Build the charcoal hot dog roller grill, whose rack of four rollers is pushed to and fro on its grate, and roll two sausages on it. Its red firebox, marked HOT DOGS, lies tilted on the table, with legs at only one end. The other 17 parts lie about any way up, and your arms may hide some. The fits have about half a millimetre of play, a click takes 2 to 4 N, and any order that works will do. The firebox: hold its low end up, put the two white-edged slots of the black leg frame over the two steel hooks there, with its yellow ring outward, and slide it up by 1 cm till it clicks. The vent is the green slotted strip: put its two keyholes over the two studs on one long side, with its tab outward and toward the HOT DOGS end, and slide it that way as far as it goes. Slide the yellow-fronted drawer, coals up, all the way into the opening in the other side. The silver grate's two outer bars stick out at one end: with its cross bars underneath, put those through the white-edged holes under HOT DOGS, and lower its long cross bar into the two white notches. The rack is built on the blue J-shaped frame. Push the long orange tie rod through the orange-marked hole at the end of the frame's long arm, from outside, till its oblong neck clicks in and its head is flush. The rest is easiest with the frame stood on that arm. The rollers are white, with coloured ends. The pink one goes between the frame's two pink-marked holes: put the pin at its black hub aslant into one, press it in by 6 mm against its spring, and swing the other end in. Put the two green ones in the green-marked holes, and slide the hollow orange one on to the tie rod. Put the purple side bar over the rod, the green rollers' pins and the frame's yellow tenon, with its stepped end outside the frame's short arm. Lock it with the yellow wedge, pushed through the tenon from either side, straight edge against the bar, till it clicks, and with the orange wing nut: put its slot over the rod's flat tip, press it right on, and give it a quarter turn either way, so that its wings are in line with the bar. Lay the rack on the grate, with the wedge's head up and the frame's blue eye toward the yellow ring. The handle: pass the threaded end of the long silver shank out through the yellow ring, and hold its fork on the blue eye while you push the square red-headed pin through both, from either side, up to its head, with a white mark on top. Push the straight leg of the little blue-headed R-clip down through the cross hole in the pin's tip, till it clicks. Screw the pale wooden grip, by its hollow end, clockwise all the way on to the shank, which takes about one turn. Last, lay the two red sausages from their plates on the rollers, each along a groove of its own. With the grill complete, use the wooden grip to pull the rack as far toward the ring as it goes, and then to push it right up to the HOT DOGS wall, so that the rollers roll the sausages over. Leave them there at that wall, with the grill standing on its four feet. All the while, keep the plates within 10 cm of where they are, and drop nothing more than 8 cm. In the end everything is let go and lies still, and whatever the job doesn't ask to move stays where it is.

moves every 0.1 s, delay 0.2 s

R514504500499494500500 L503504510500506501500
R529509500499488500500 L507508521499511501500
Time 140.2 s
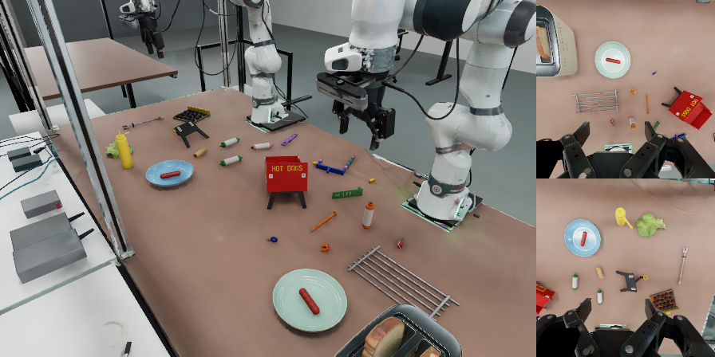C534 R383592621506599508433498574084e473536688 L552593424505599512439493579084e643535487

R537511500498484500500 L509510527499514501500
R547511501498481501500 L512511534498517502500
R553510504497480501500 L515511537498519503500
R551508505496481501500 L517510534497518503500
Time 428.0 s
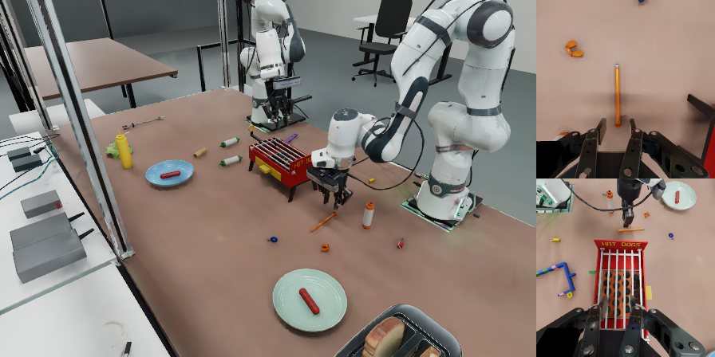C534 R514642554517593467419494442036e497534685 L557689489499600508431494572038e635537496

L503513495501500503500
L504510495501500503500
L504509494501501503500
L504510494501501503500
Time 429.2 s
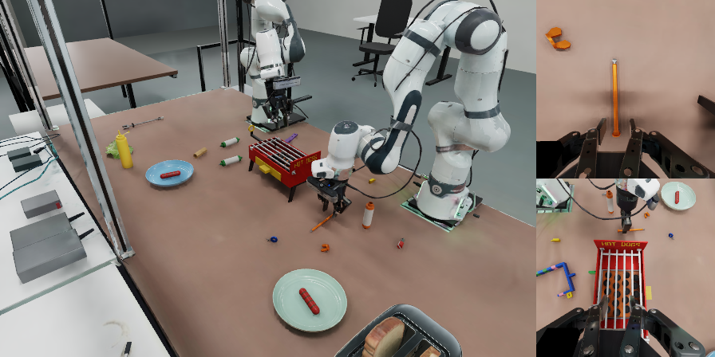C534 R514642554517593467419494442036e497534685 L557697490498599510431491572038e627540491

L503500494
L504501495
L505501496
L504500498
L503499499
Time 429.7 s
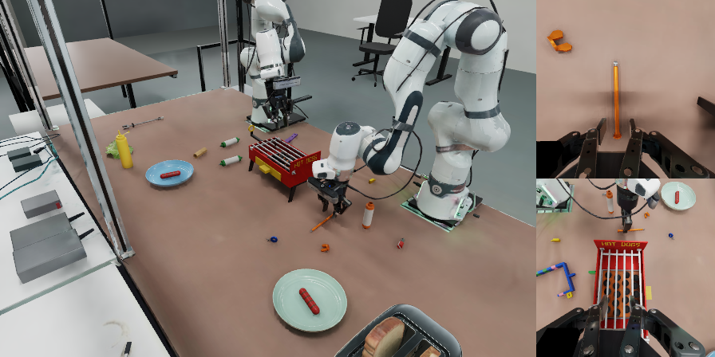C534 R514642554517593467419494442036e497534685 L557697489496599511431489572038e628540491

L502499500
L502499500
L502499500
L502499500
L502499500
L502499500
L502499500
hold
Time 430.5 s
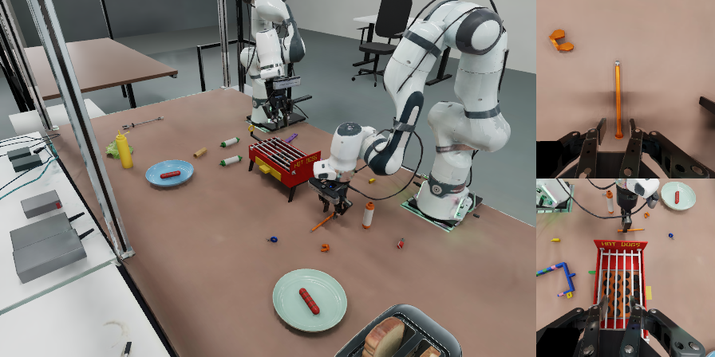C534 R514642554517593467419494442036e497534685 L557697488496599511431489572038e628540491

hold
L500498500
L500498500
L500498500
L500498500
L500498500
L500500501
L499503501
L500503501
L500503501
L500503501
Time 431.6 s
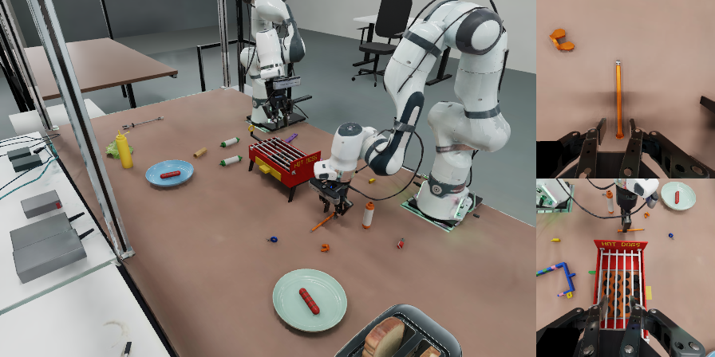C534 R514642554517593467419494442036e497534685 L557698488495599510432489572038e627540491

L499503501
L499503501
L499503501
L499503502
L499503502
L499503502
L499503502
L499503502
L499503501
L499503501
L499503501
L499502500
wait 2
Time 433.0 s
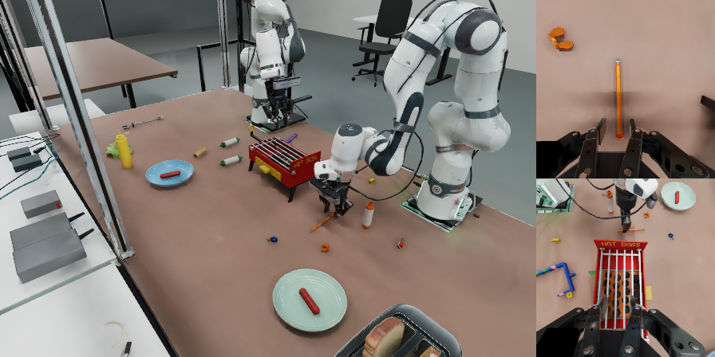C534 R514642554517593467419494442036e496534685 L558698489495599510432489572038e627540491

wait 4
L499503500
L498504500
L498503500
L498502500
L498501499
L498500499
L497500499
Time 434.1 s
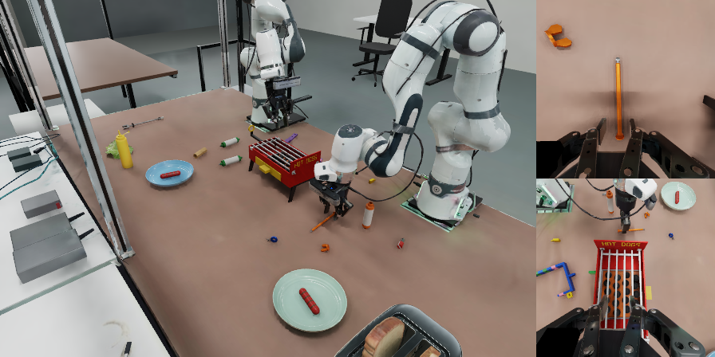C534 R514642554517593467419494442036e496534685 L558699489495599510432489572038e626540490

L497500499
L497500499
L498500499
L498500499
L497499499
L497499500
L497499500
L497499500
L497499500
L497499500
L498500500
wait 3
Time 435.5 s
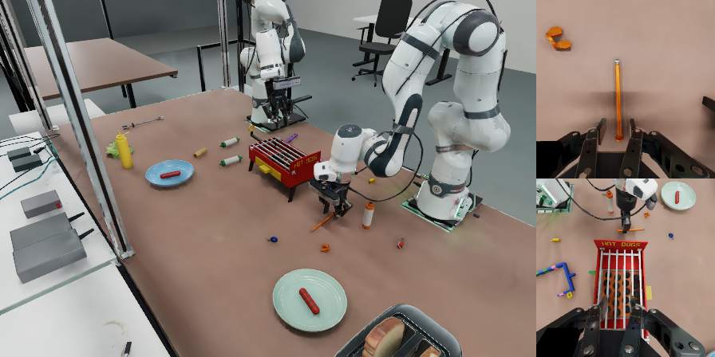C534 R514642554517593467419494442036e496534685 L557699489495599510432489572038e626540490

L500502500
L500504500
L500503500
L499502500
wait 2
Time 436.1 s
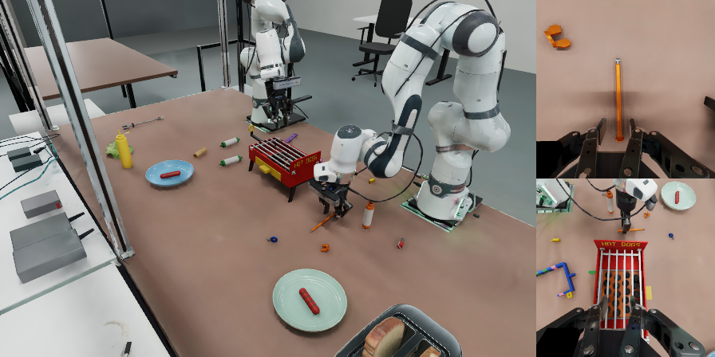C534 R514642554517593467419494442036e496534685 L557700489496599510432490572038e625541490

hold
L500501500
L500502500
hold
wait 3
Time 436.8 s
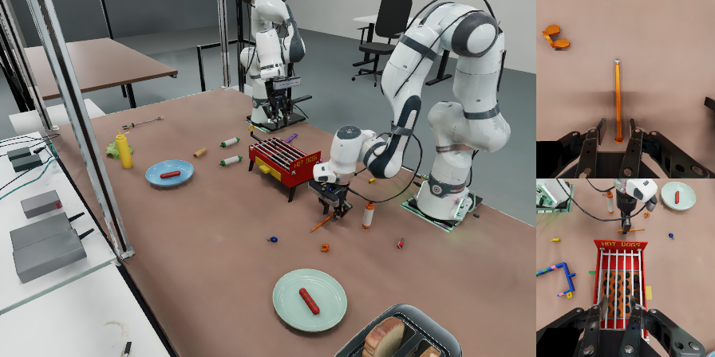C534 R514642554517593467419494442036e496534685 L557700489496599510432489572038e625541490

hold
hold
L500500500500500500462
L500500500500500500462
L500500500500500500464
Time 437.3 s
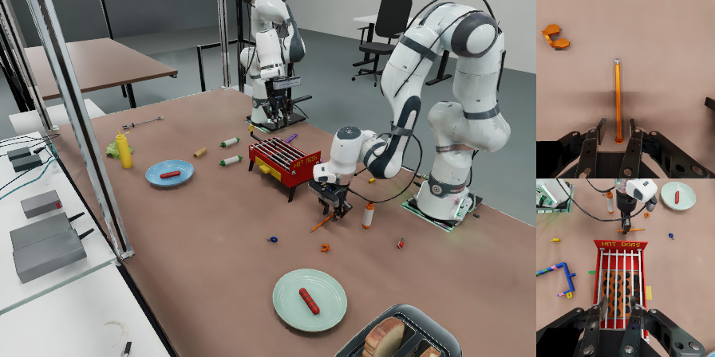C534 R514642554517593467419494442036e496534685 L557701489495599510432489572037e625541489

L500500500500500500479
L500500500500500500493
L500500500500500500493
L500500500500500500493
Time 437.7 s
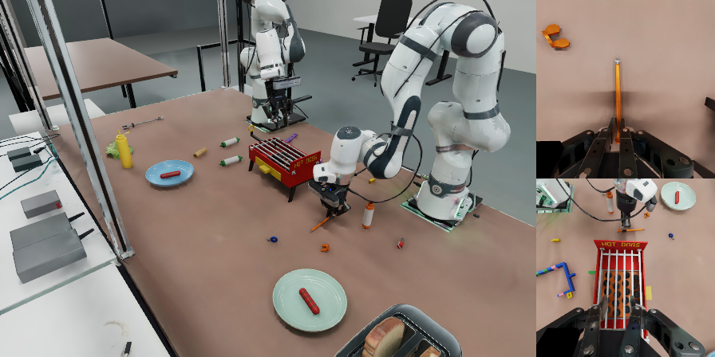C534 R514642554517593466419494442036e496534684 L557701489495599510432489572007e625541489

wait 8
R497501499503505495500
R494503499507511491500
R492503499510516487492
R491503498513519484492
R492502498514520483492
R493501497514521483500
R494499497515521483500
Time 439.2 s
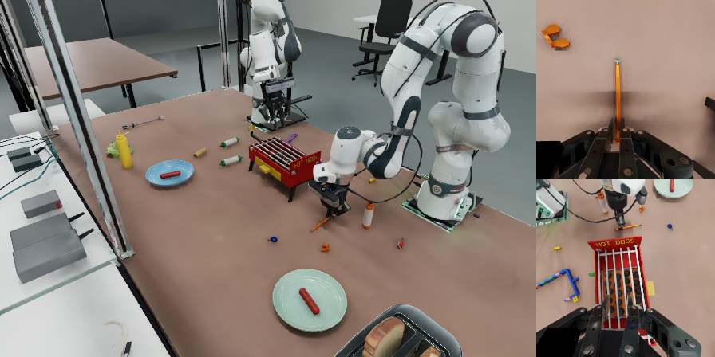C534 R512643554523593471412507453028e494535682 L557701489495599510432489572007e625541489

R495498498515521482500
R496496498515520482500
R496494498515520482500
R497493498515520482500
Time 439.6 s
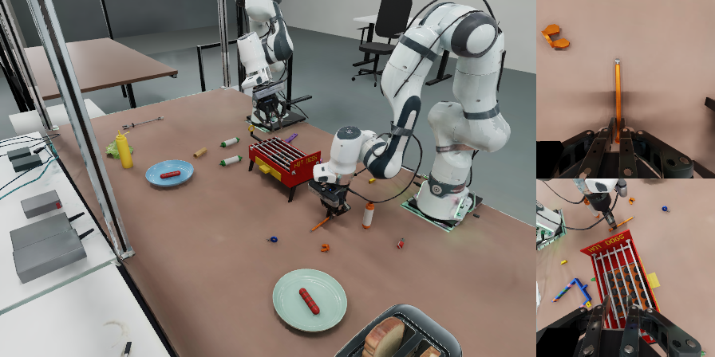C534 R509644553533592478407526473028e490536678 L557701489495599510432489572007e625541489

R498491498515520482500
R498490497516519482500
R498488497516519482500
R498486496516518481500 L499487500
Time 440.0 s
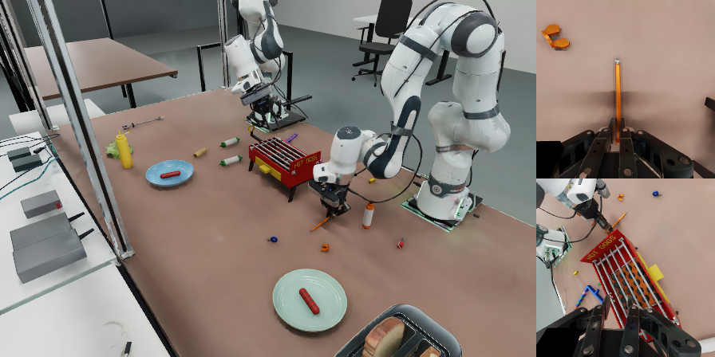C534 R507643552544588484410543495028e486537674 L557701489495599510432489572007e625541489

R498484495516518481500 L499474500
R498483495516517481500 L496460499
R498482495516516482500 L495447498
R500484496513513485500 L497448498
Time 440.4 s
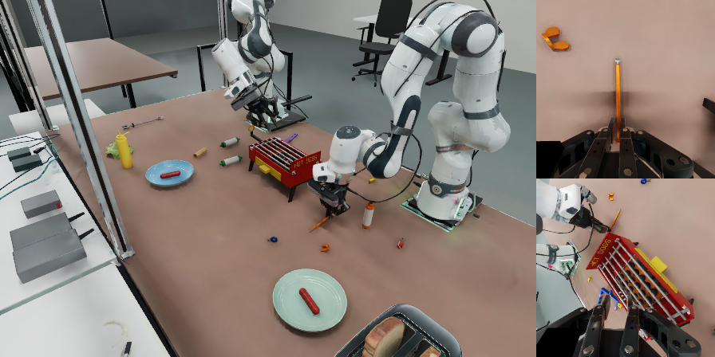C534 R506641551555582488419557516028e481539671 L556699488495599510432489572007e626541490

R500484496512511486500 L498446498
R500484497511511487500 L499446499
R500482497512511486500 L498444499
R500484499509508489500 L499457500
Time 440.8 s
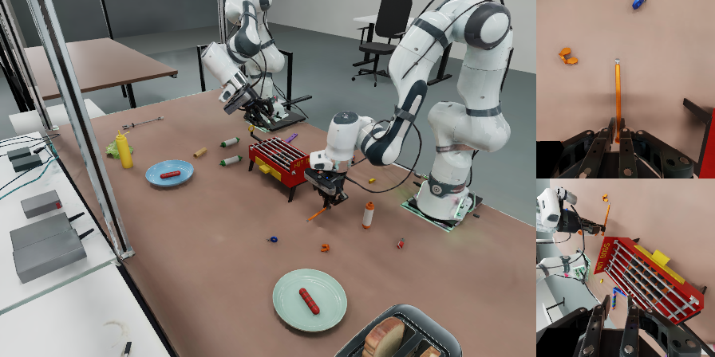C534 R504638550565576489430564533028e477542668 L553687487496599509432490573007e635537495

R499486498509508489500 L501455500
R498487497510508488500 L503454501502498500493
R498487497511509487500 L503448501503498500493
R498488497509507489500 L503456501502498500493
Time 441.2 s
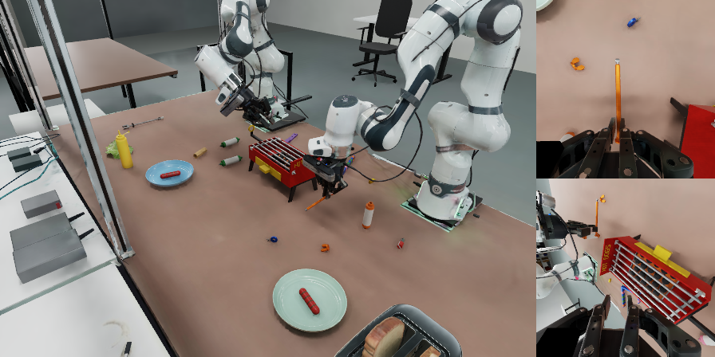C534 R503636549570570490439567543028e475543666 L551675487496600509432491573007e644534500

R497491496510508488500 L505453502
R497492496510508487500 L507452503
R496492496512509486500 L508447504
R497492497509507488500 L508456504
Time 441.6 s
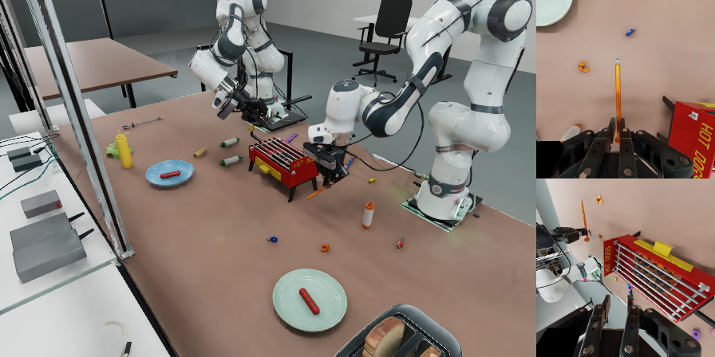C534 R502636548576565490448568552028e472545664 L551663486496600509432491572007e651533504

R496492495510507487500 L509454505
R495492495510508486500 L512453507502500501493
R494492494512508485500 L513449508
R490493493514510483500 L507445512502504502493
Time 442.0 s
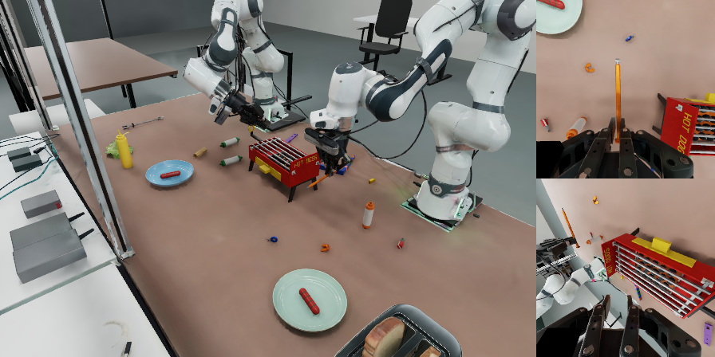C534 R500637547581558490459568561028e468548661 L551652486496600509431491572007e659533507

R487493491515511480500 L502444516501508503493
R484493489516511478500 L488454522501515504493
R482493489517511477500 L476465526501521505493
R486492491513508482500 L480480522501518503493
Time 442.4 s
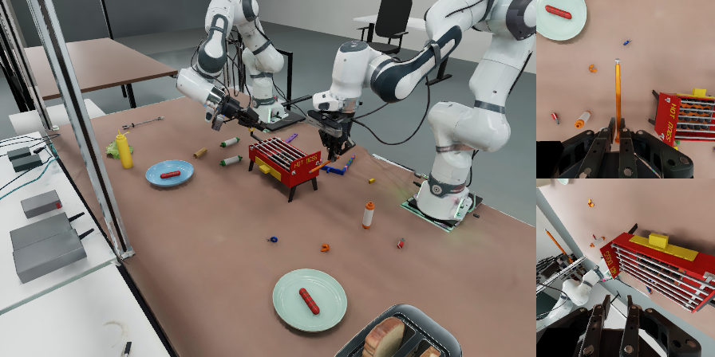C534 R497638545587547488475565572028e463553658 L552638488495600508434491574007e666534511

R486491490512508482500 L474489523501520503493
R485489490512508482500 L469494523500522502493
R488486492511506484500 L470496520500520502493
R484487493511506483500 L463497523499521503493
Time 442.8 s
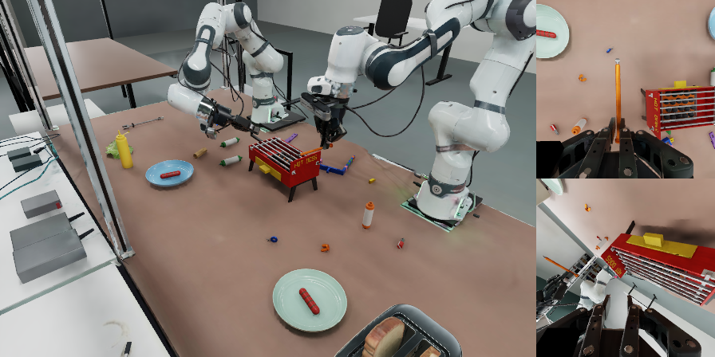C534 R492640542593534485492558581028e456559655 L546631493491599508447488584007e666534510

R481487492512507481500 L459498525499523504493
R483487493510506483500 L464498523499520503493
R480488494510506482500 L463498525499521503493
R478488493511506482500 L461498527498522504493
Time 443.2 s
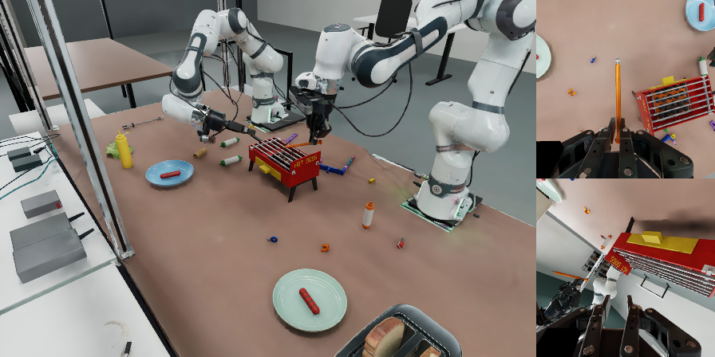C534 R488641541596522482505550586028e451565653 L536630499489599508464489593007e659533508

R481487494510505484500 L465498524498520504493
R480487494509504484500 L464500528498521504493
R480487495508504484500 L463501530498523504493
R483486495507504486500 L467500528498521503493
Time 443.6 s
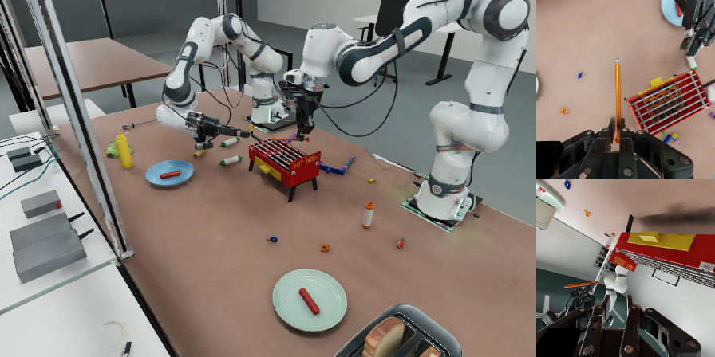C534 R482642539597511478516541590028e446571652 L526630506487599507481490598007e651533505

R484486496506503487500 L465501531498521503493
R486485497505502488500 L464502533497522503493
R489483497505502490500 L468502529497520503493
R492483498503501492500 L467503532497520504493
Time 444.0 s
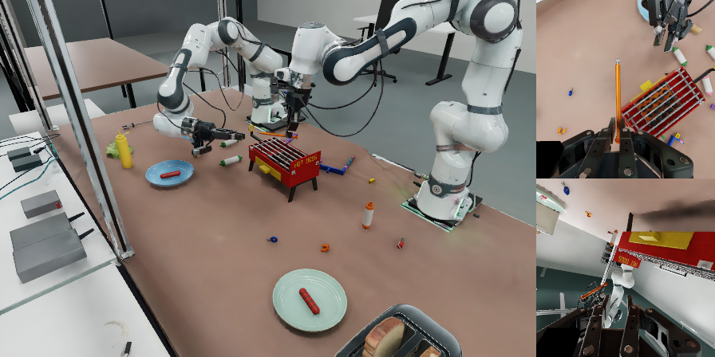C534 R477644538597503475523533591028e443576651 L517631513485599506500494600007e644534503

R495482499502501494500 L468504533497521504493
R496481499502500495500 L474502527498517503493
R497481499502500496500 L477505526498516502493
R497481500502500496500 L480507522499514502493
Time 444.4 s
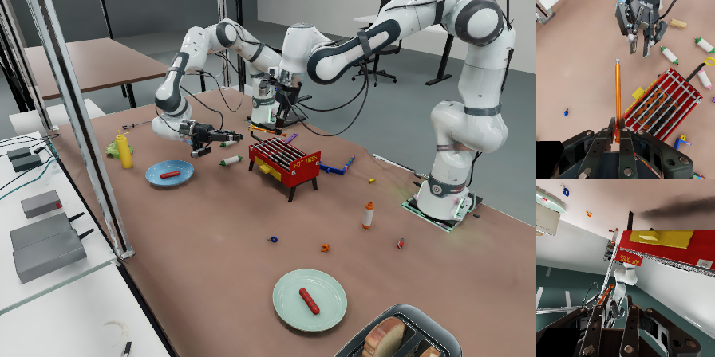C534 R476644538596499473525531592028e442578651 L509632521482598505517499598007e636536502

R498482500501500496500 L484506518499512502493
R498483500501500496500 L488509514500509501493
R498483500501500496500 L491510511500507501493
R498483500501500496500 L493510508500506500493
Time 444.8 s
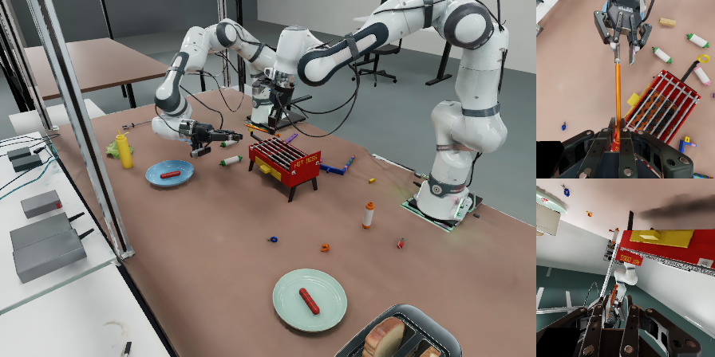C534 R476644538596499473526530592028e442578651 L504635527480598504527501596007e630538501

R498483500501500496500 L494509508500506500493
R498483500501500496500 L496505507500505500493
R498485500501500496500 L496504506501505500493
R498488501 L497504505501504501493
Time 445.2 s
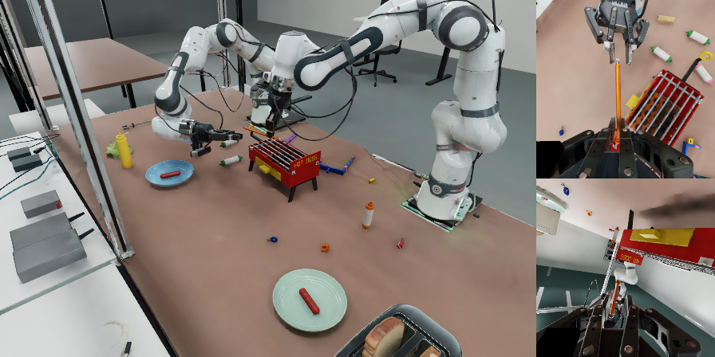C534 R476643538596498474526530592028e442578651 L503639528480598504530502595007e628539501

R500492501 L498505504501504501493
R501495501 L499507504500504500493
R502496500 L500506503500503500493
R502496500 L501503503500503500493
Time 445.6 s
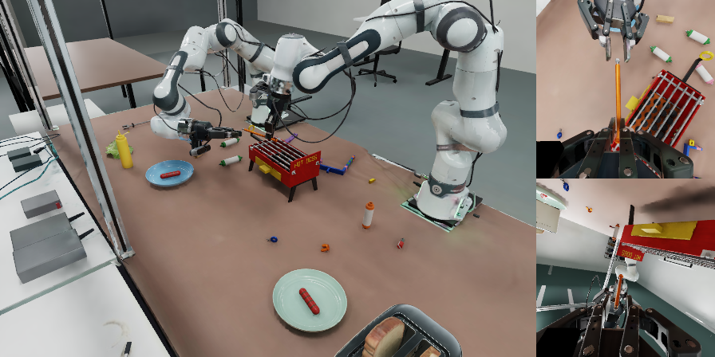C534 R475640538596496474526529592028e441578651 L502641529480598505531502595007e626540500

R502496500 L501501503
R501496500 L501499503
R501496501 L501498503
R501497501 L501498503
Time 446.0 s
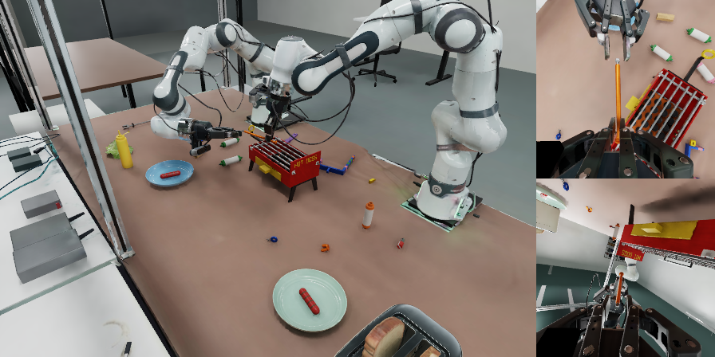C534 R475640538596496474526529592028e441578651 L502643529480598505531502595007e625540500

R501497501 L501498503
R501498501 L501498503
R501498501 L501498503
R501498501 L501499502
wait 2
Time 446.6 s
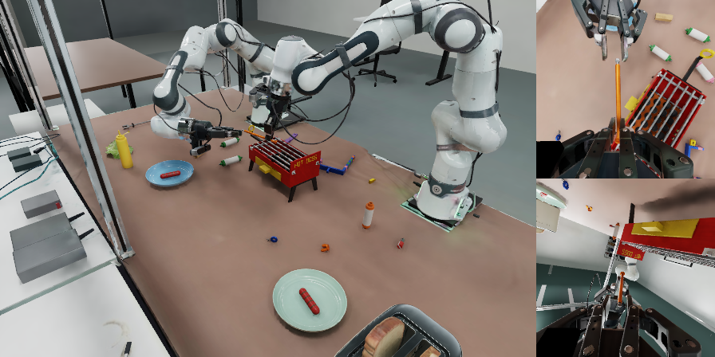C534 R475640537596496474526529592028e441578651 L502642530480598505533502594007e625540500

L501499498
L501499498
L501499498
L501499498
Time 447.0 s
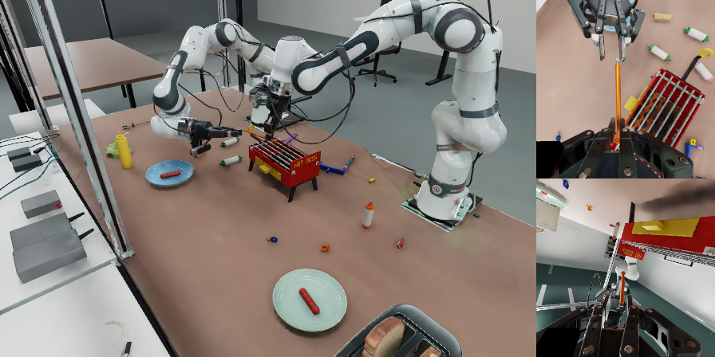C534 R475639537596495474527529592028e441578651 L502642530480598505534502594007e625540500

L501499498
L501499499
hold
hold
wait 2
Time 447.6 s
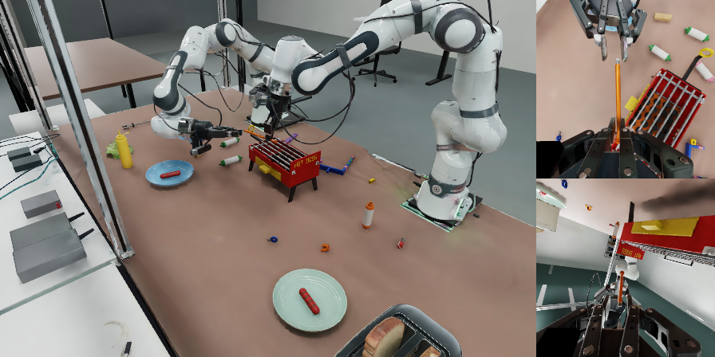C534 R475639538596495474527528592028e441578651 L501642530480598505534502594007e625540500

hold
R508500498
R515500496499500500500
R515500496
R517501495
R516502495498500502500
R516503495497500502500
R515503495497500502500
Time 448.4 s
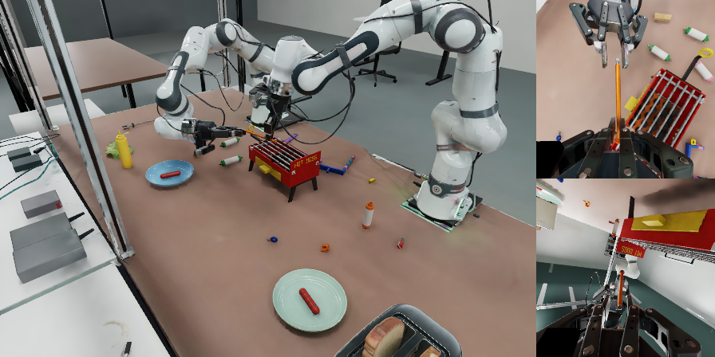C534 R479639537596493474527528592028e441578651 L501642530480598505534502594007e625540500

R514503496497501502500
R513503496497501502500
R510503497497501503500
R509503497498500503500
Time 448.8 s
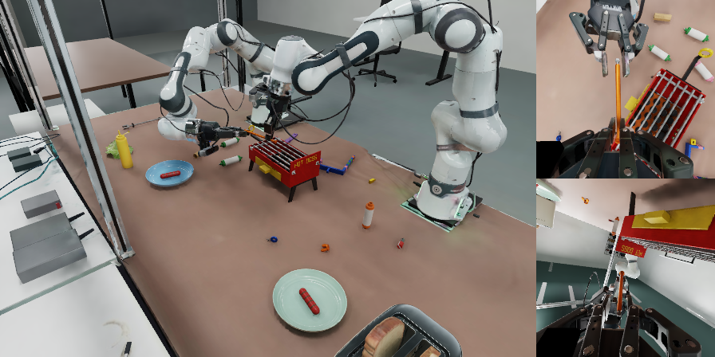C534 R483638536596492474527528592028e442578650 L501642530480598505534502594007e626540500

R509503497498500503500
R508502497498500503500
R507503497498501503500
R506503497498501503500
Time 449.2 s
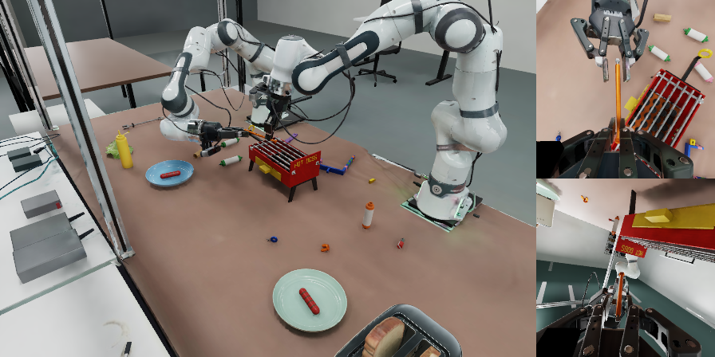C534 R485639535596492474527529592028e443578650 L502642530480598505533502594007e626540500

R504503498498501503500
R504503499498500503500
R503502499498500503500
R503503499498500503500
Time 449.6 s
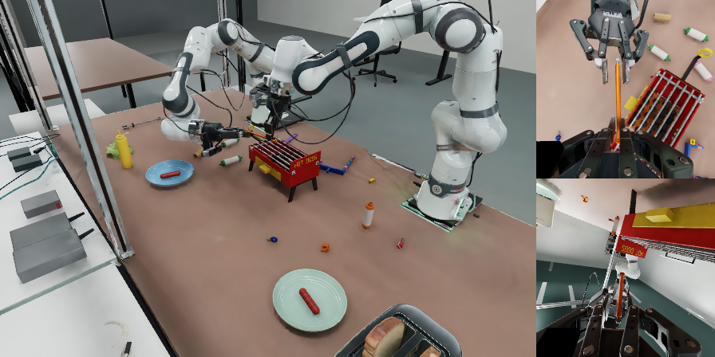C534 R486639535596492474527528592028e443577650 L502642530480598505533502594007e626540500

R503503499498500503500
R503503499498500503500
R503503499498500503500
R503503499498500503500
R503503499498500502500
R502503499
R500503500
R499503500
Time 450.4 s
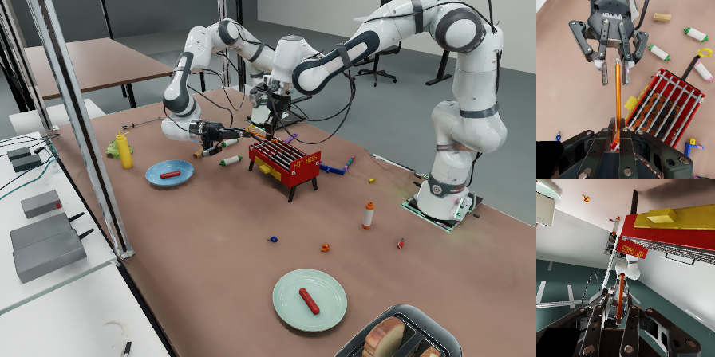C534 R486639535596493474527530591028e443577650 L502642530480598505534502594007e626540500

R498502501
R498502501
R499502501
hold
hold
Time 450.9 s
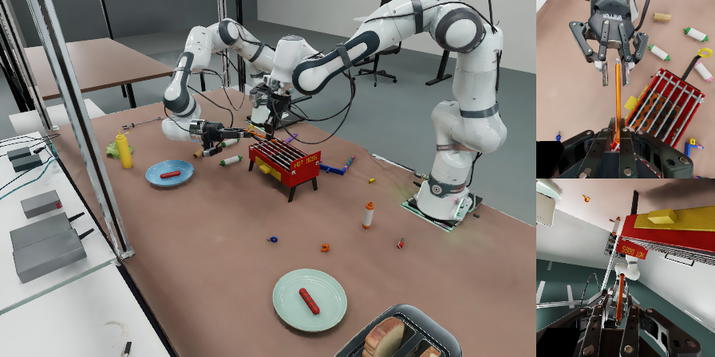C534 R487639535596493474527531591028e444577650 L502642530480598505533502594007e626540500

R502501500
R504500500
R504500499
R503500499
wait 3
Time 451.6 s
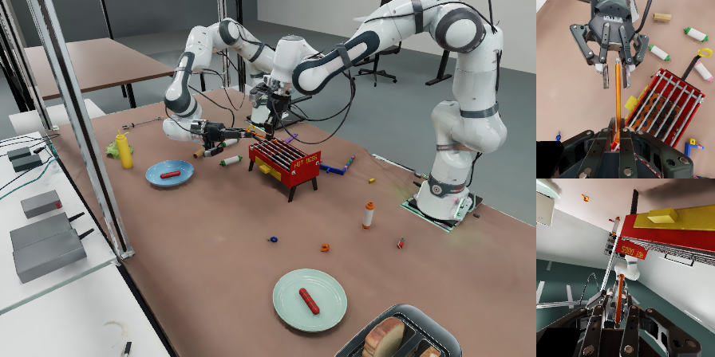C534 R488639534596493474526531591028e444577649 L502642530480598505533502594007e626540500

hold
hold
R502500500
R504500499
R504500499
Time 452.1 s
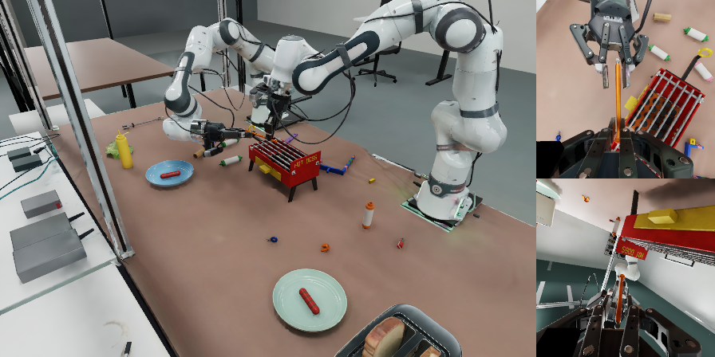C534 R488639534596494474527531591028e444577649 L502642530480598505533502594007e626540500

R503500500
hold
hold
hold
R501500499
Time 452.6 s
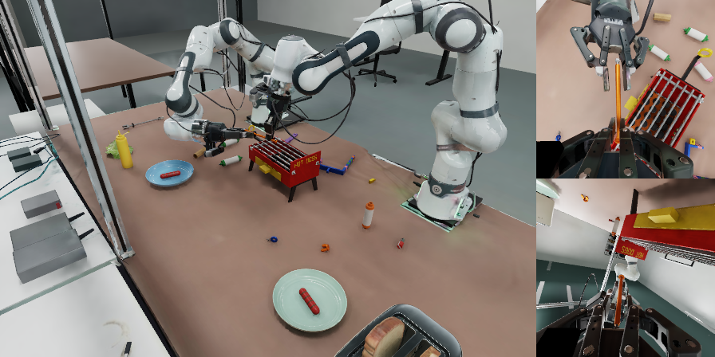C534 R489639534596494474526531591028e445576649 L502642530480598505533502594007e626540500

R503499499
R503499499
R503499499
R502500499
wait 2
R503499499
R505499499
R504499499
R503499499
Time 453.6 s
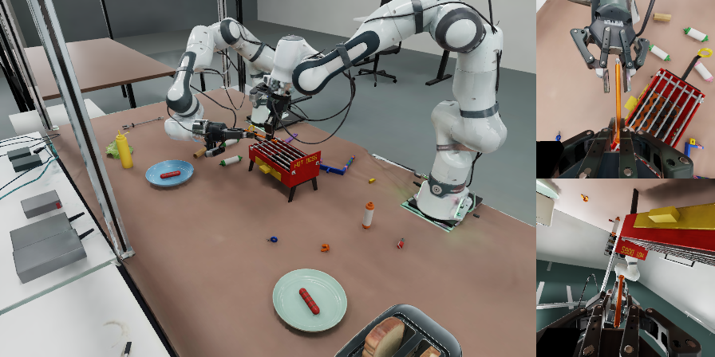C534 R489639534596494474527531591028e445576649 L502642530480598505533502594007e626540500

R502499499
hold
hold
R501499500500500500472
R501499500500500500472
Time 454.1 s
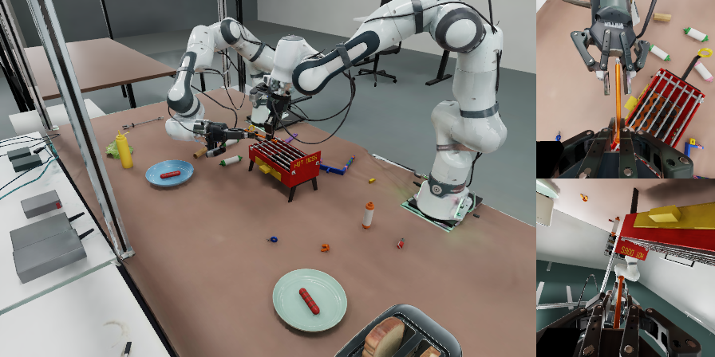C534 R490639534596494474526531591028e445576649 L502642530480598505533502594007e626540500

R501499500500500500474
R500499500500500500489
R501499500500500500493
R501499500500500500493
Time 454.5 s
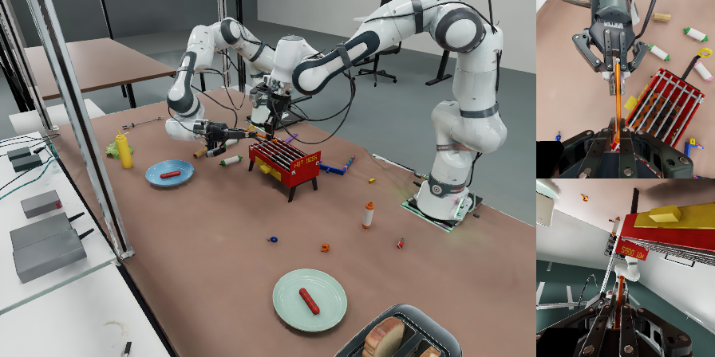C534 R490639534596494474527531591008e445576649 L502642530480598505534502594007e626540500

R501499500500500500493
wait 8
L500500500500500500514
L499500500500500500514
L499500500500500500514
hold
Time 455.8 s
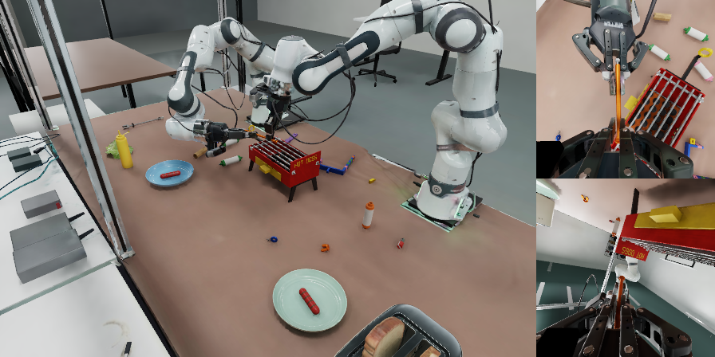C534 R491639534596494474527531591008e445576649 L502642530480598505534502594012e626540500

R495501501
R494502501
R495502501
R497502501
